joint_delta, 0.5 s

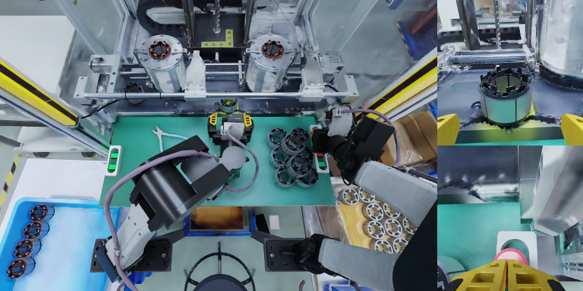R joints -23 89 31 11 -18 -15, 345 -317 14, 71 4 -70, 0 -100 -6, 0. L joints -50 134 46 84 -48 -2, 390 -39 35, 100 -4 -4, -4 -100 -1, 80. Camera 92 0 591, 34 0 -94, 0 -100 0

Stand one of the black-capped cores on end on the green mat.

R499507499494507500500 L529513529492517508501
